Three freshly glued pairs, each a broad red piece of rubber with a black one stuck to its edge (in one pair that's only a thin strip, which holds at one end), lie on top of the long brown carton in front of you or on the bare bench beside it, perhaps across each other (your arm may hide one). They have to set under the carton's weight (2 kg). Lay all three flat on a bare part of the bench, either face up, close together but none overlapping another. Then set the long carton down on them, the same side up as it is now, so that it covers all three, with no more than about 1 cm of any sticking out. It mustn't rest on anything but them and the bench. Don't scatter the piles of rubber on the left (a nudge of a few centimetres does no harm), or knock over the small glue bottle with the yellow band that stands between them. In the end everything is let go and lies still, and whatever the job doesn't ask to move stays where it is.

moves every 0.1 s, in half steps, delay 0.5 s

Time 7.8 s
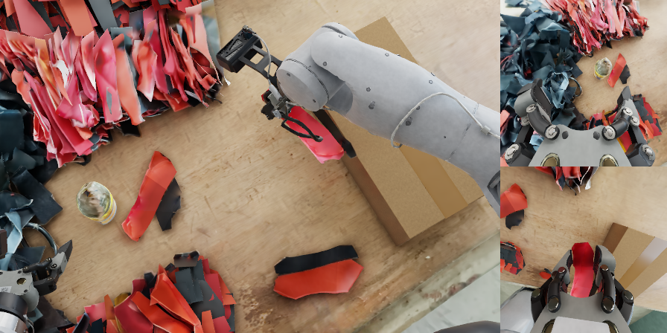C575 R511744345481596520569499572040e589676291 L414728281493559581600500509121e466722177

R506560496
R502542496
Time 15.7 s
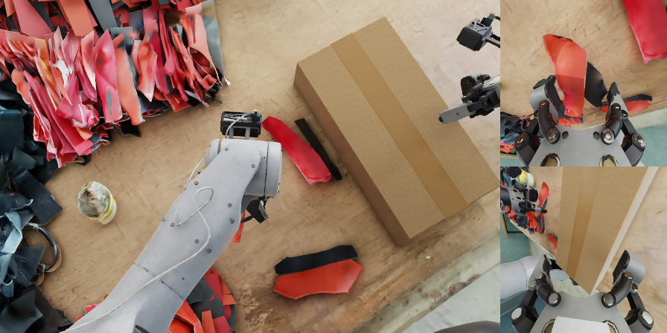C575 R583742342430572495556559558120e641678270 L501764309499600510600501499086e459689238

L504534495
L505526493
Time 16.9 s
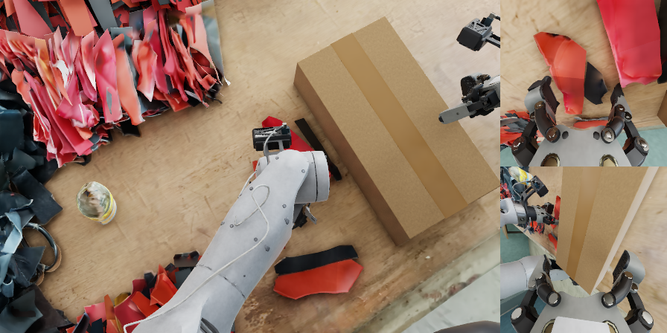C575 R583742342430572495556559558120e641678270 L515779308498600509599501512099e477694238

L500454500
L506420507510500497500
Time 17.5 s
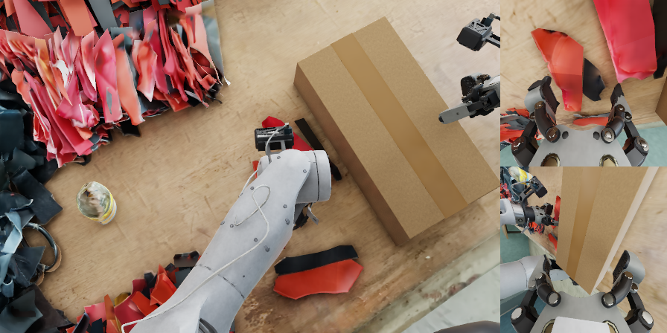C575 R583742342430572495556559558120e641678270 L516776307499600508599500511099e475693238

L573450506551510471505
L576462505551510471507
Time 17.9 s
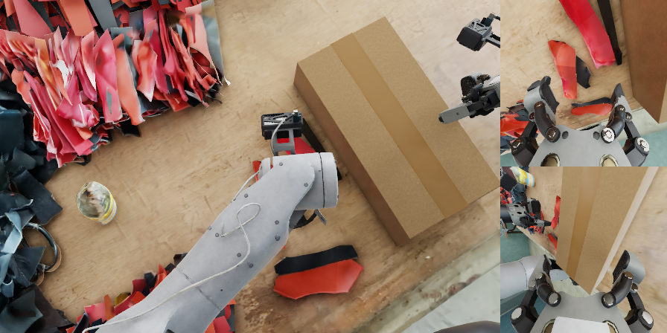C575 R583742342430572495556559558120e641678270 L520758311507596526599491507101e464694236

L578488504548508468505
L576488505546506471506
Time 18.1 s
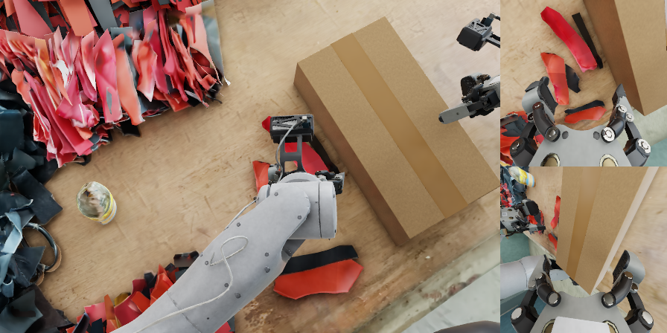C575 R583742342430572495556559558120e641678270 L527752312517588544598480501106e460700230

L569494505540506475500
L553500502528506484500
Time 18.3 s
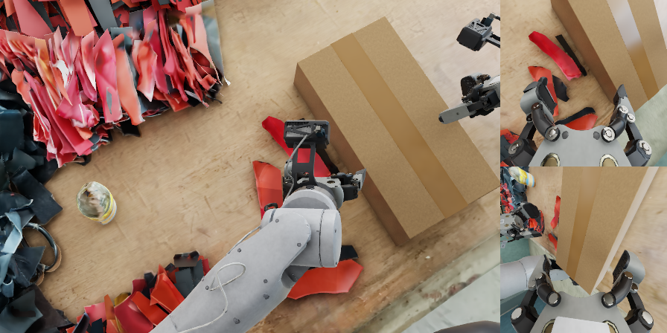C575 R583742342430572495556559558120e641678270 L535747314528575560595472491110e461706223

L534502501517502490500
L514502502509500495500
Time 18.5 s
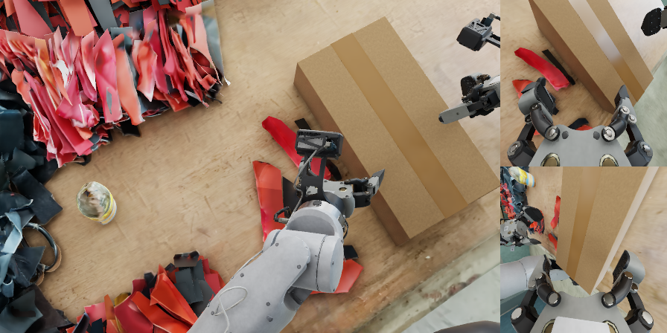C575 R583742342430572495556559558120e641678270 L543745316538558572591464481114e464713214

L505504498
L501504498
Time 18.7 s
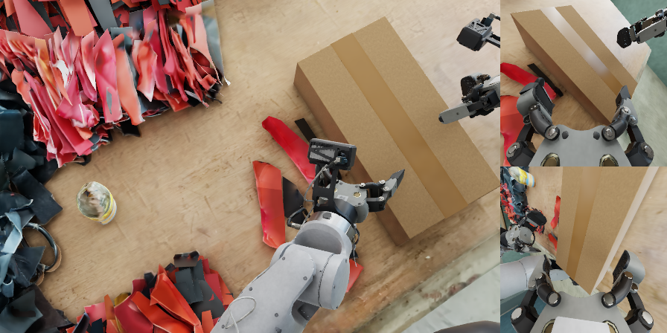C575 R583742342430572495556559558120e641678270 L550743317545540580587459472117e468716210

hold
hold
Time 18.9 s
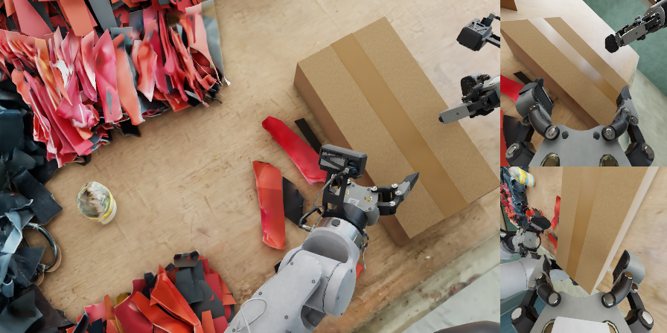C575 R583742342430572495556559558120e641678270 L556742318549528583584457466118e471717208

hold
hold
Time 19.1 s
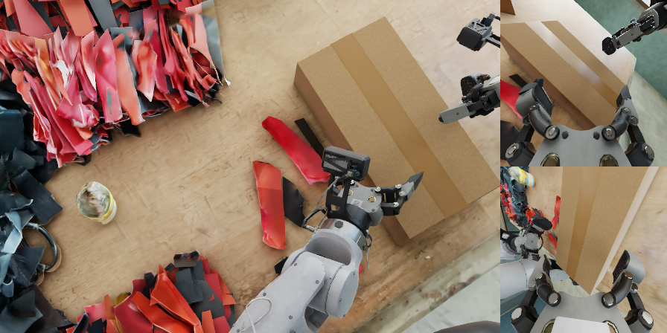C575 R583742342430572495556559558120e641678270 L557742318549527583583457465118e472717208

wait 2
R494520504 L499520508
R487540510 L498540514
R479556509 L495556522
R475562507 L496558526
R473548498 L505542526
R470530488 L515526521
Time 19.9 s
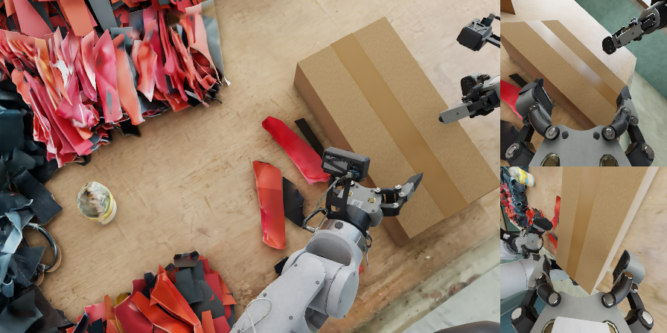C575 R583742342430572495557559558120e640678270 L557743318549527583583457465118e473717208

R466510484498498504500 L529496514503504497500
R462498482500494506500 L536478508504506495500
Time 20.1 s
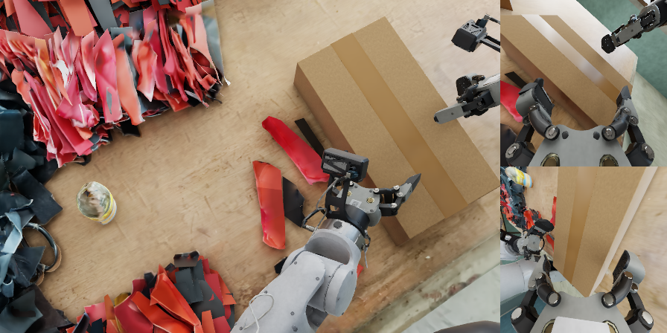C575 R582746343430572496557559558120e638680271 L557748319549527583583457464118e474717208

R454486481501492509500 L546456499507510494500
R438478477501488513500 L561436493510514491500
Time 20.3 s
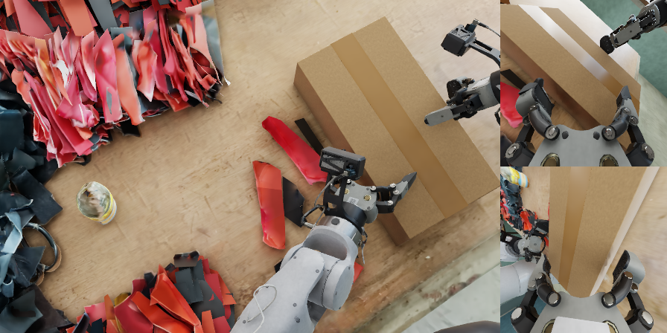C575 R580752344430572496557559558120e635682273 L557754321549527583583457465118e477716210

R500500500500500500500 L500500500500500500500
R500500500 L500500500500500500500
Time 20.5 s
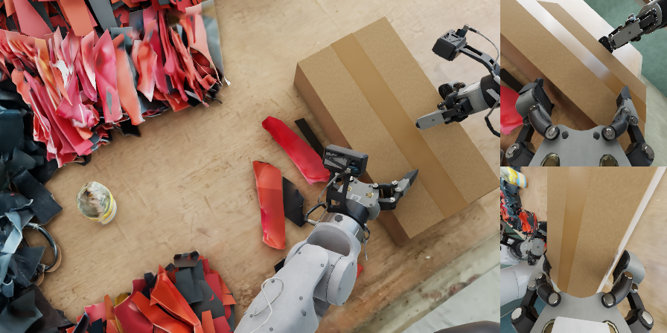C575 R576754343430571495556559558120e634683273 L559756323549527583583457464120e480715212

R502502501 L499498502
hold
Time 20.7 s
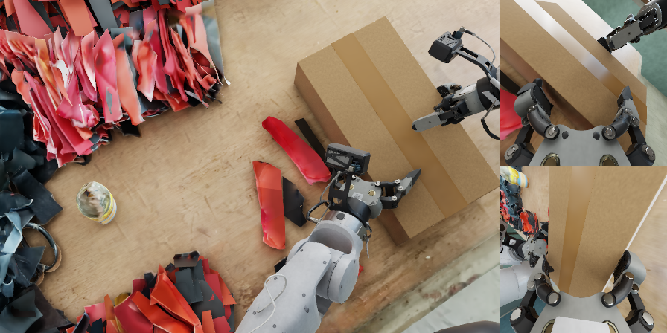C575 R575754342430571495556559558122e635684272 L559756323549527583583457464121e481715213

hold
hold
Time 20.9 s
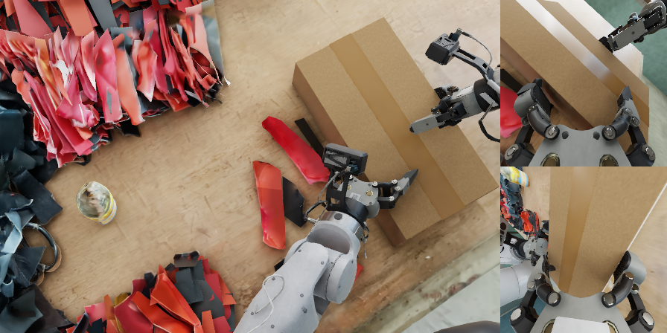C575 R575754342430571495556560558122e635684272 L559757323549528583583458465121e480715213

hold
R485496494500496504500 L515488500501504498500
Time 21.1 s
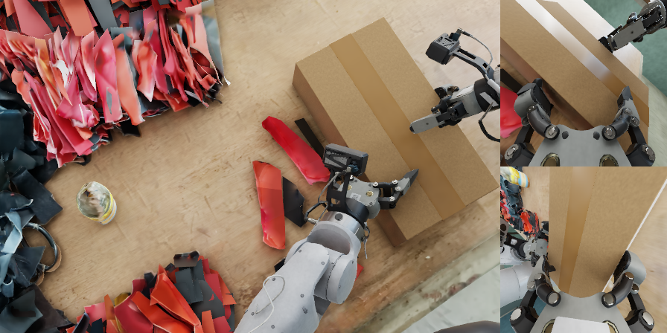C575 R575754342430571495556560558122e635684272 L559757323549527583583457465121e480715213

R472492489500492506500 L529478497504506495500
R460462488500492511500 L543436496507510492500
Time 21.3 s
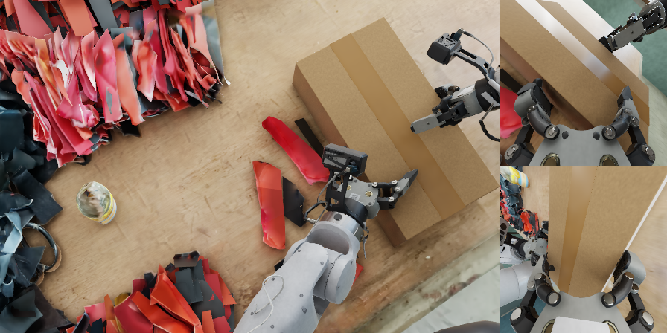C575 R575754342429571495556560558122e635684272 L559757323549527583583457464121e480715213

R446432489503490514500 L554394494513512490500
R447416493505492515500 L549378496513510490500
R450410495505492515500 L545376497513510490500
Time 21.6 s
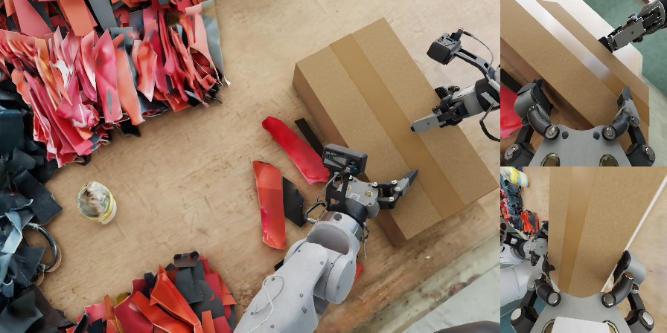C575 R575754342429571495556560558122e635684272 L559757323549527583583457464121e480715213

R449408483502492512500 L535378493512510492500
R444400479502494512500 L526372489512508492500
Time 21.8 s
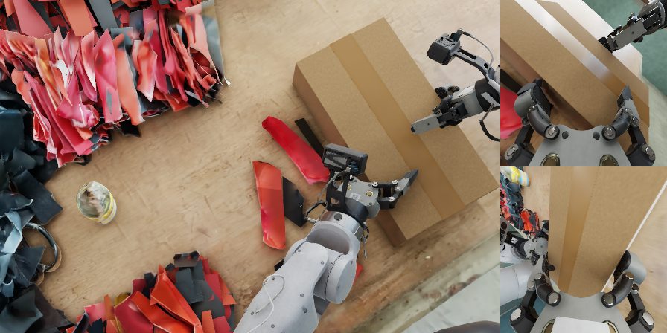C575 R575754341429571494555560558122e635684272 L559757323550527582583457464121e480715213

R415418450503500514500 L493394469512518492500
R389444422503508514500 L466422447512528492500
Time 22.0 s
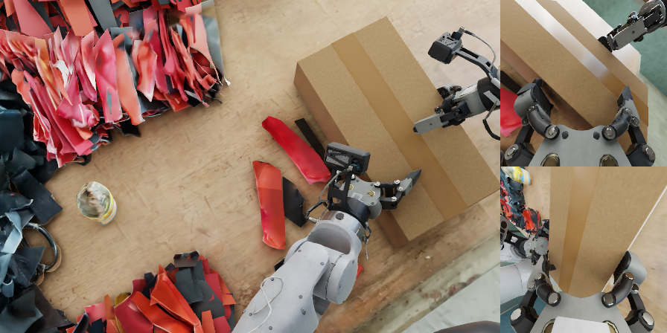C575 R575750341429570493555560558122e636682272 L560753323550527582583457464121e479715212

R372466396500510511500 L444450436509530493500
R373470387498508510500 L446458432507528492500e420498448
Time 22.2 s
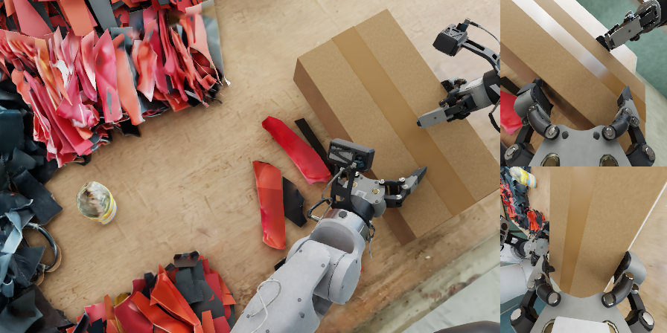C575 R575743341429570493555560558122e639679271 L560745322551527581582457463121e476716212

R374472386498506510500 L449460429507528492500e427494446
R372470389500508511500 L449458429507528492500
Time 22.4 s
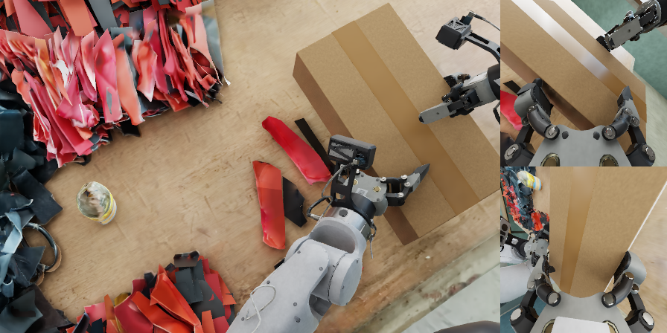C575 R572736340428570497556560557122e642677268 L557738320554526580581457460121e470716210

R372468391499508513500 L449460429507530492500
R374468392499508513500 L449460429508530490500
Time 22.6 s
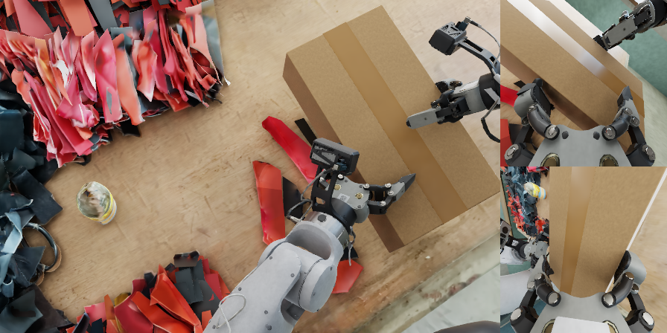C575 R564735334428569503560561552122e646675264 L548737315559526576578457454121e461716206

R379472399499508513500 L457468435508530490500
R385476405501506513500 L463474442507528492500
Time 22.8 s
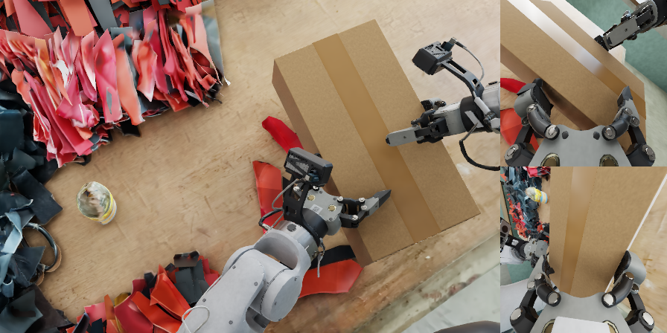C575 R559735328429570506563560549122e649673262 L541737310563526573575457450121e454715202

R408494430501498513500 L493494460506520492500e491496481
R426508448500490515500 L516510476506512490500e517514490
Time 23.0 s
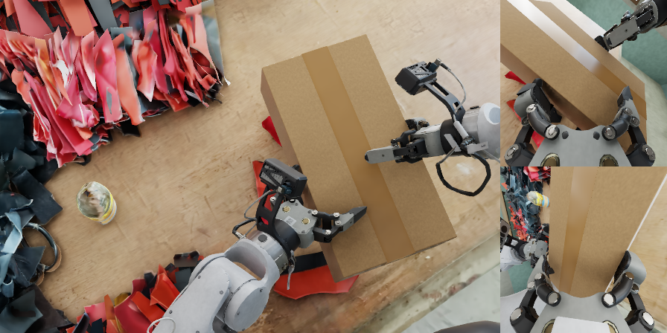C575 R551736321429570512567560544122e651672260 L532738304568526568571457445121e446713196

R446510467500490515500 L540510482505508487500
R455504473500490515500e486534498 L547500485505510487500
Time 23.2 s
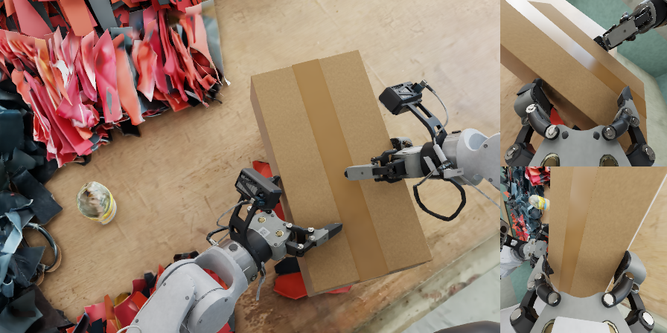C575 R544736314431570517570560539122e651673259 L524738299574526562567457439121e438710192

R453496477501490513500e487530499 L548492487507510488500
R453494477500492515500 L550490488507510488500
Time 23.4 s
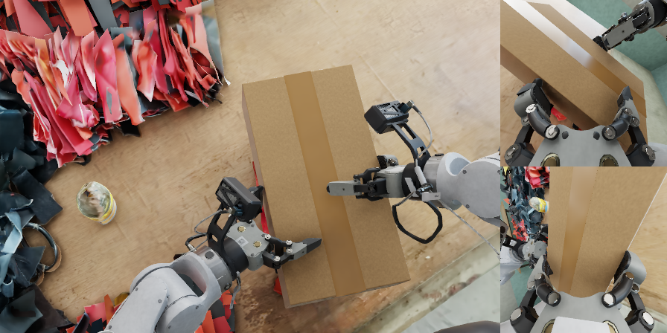C575 R538738308432570521572560535122e650675260 L517740295577526558563458435121e434707189

R462492476499492513500 L545492484504510491500
R469492474498492510500 L540494482500510494500
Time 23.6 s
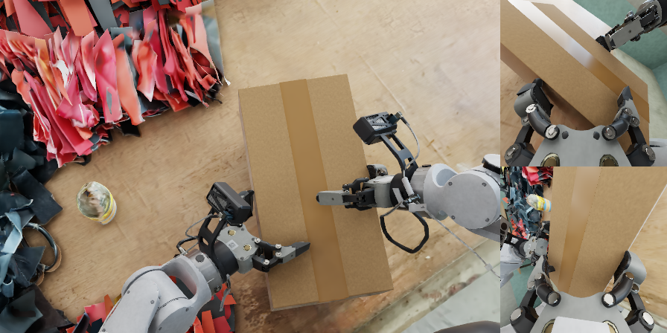C575 R535743306432570521572560535122e648678260 L514745294577527558564458435121e435708188

R480492485500494506500 L526492489500506496500
R490500494499498502500 L512498496499504497500
